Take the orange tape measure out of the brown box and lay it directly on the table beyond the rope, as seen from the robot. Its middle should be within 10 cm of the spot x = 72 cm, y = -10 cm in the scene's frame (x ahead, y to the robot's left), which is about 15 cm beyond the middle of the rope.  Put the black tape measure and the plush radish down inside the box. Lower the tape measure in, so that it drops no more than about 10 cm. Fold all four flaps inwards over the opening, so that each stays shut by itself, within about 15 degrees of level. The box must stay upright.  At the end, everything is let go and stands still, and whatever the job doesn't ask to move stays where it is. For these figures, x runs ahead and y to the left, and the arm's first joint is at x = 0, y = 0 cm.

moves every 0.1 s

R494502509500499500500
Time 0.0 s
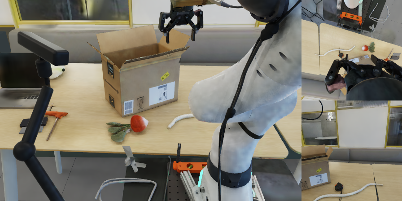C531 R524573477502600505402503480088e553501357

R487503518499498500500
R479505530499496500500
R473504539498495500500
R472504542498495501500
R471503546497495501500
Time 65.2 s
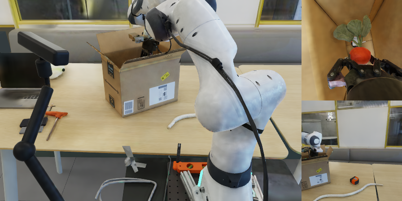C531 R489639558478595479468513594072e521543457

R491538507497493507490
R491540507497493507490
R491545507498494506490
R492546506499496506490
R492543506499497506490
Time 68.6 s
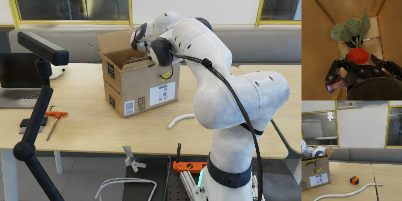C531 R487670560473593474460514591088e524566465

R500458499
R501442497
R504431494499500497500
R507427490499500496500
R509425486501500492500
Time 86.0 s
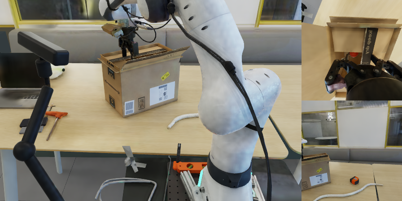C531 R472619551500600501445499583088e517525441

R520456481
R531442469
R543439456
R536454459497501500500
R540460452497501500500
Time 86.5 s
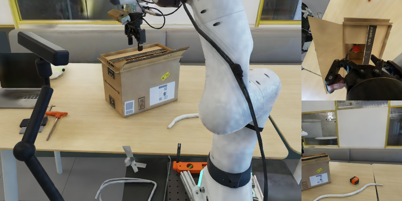C531 R481602546500600503446498584088e524514433

R537471450497500499500
R538477448497500499500
R537479447
R528484457
R526496457
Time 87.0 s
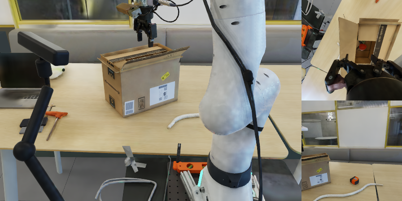C531 R493594533500600501445500584088e534504422

R524507456
R523513457
R518525465
R512534474
R508529483
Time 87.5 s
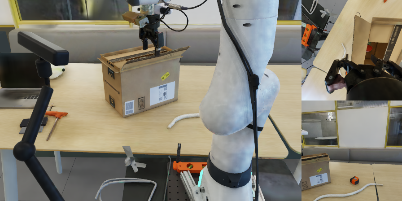C531 R499602523500600500444500583088e539500415

R498520501
R488510518
R480498531
R474491540
R474487541
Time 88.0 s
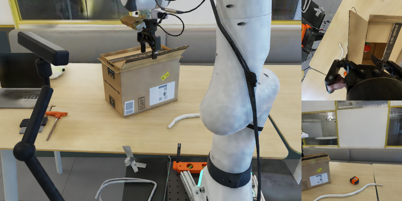C531 R495604529500600502445498583088e535503419

R474487542
R474488543
R476490540497501499500
R475498542497501499500
R474504543497500500500
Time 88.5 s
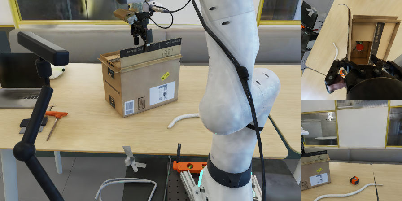C531 R487601543500600503446498584088e527510429

R475508540497500500500
R478518536
R480525532
R482526526
R486525518
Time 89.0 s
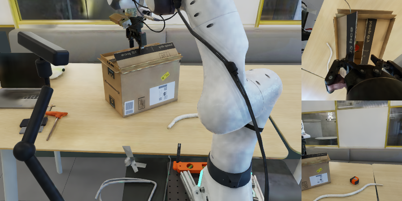C531 R481610554501600502446499584088e521521440

R490521512
R492517508
R493513506
R493510505
R493505505
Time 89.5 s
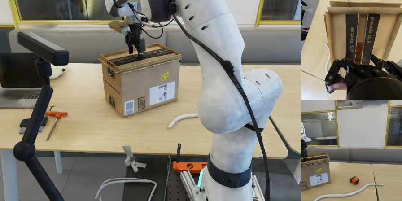C531 R480617556502600500446501584088e518526444

R494504505
R494504504
R494506504
R494508504
R494507503
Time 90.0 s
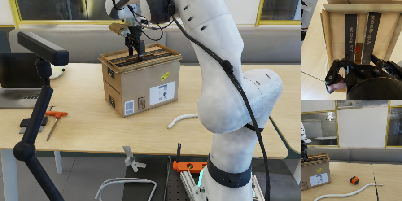C531 R480620556502600500446501584088e518527444

R495504503
R495501502
R495501502
R495501502
R495501502
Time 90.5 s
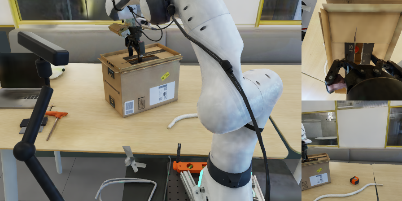C531 R479620556501600500446500584088e518528445

R496501502
R496501502
R498501501
hold
hold
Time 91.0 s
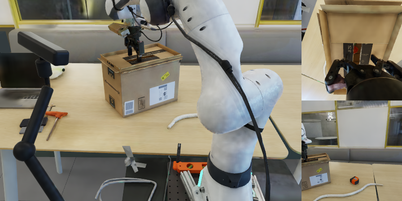C531 R478620557500600501446500584088e518528445

hold
R500492499
R500483499
R501467497
R503452495
R507442489
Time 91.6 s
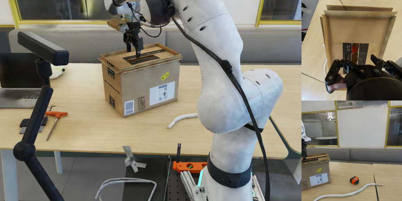C531 R477614558499600501445499584088e518528445

R512436484
R515443482
R517451481
R515469484499501497500
R513482487499501496500
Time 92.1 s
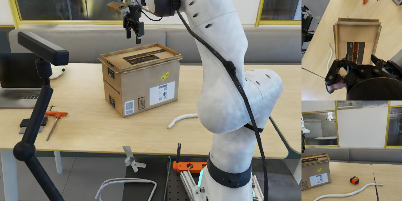C531 R478597555497600500445498584088e521522441

R512492489499501496500
R512495491500501496500
R511495491500501496500
R511495491500501496500
R509495491500501497500
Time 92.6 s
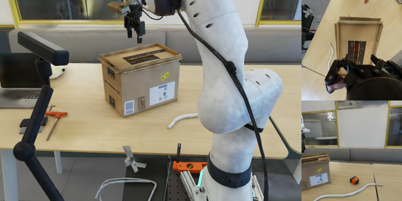C531 R480597555499600500445499583088e522521441

R506495492
R503496493
R502498496
hold
hold
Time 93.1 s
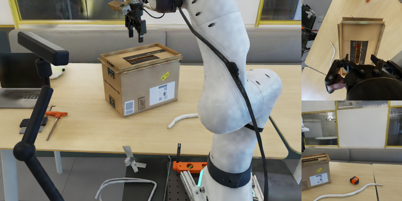C531 R481595552501600500446500584088e522519439

R499501502
R498501503
R498500503
R498500503
R498500503
R499500503
R499500503
R499500503
R499500503
R499500503
R499500503
R499501502
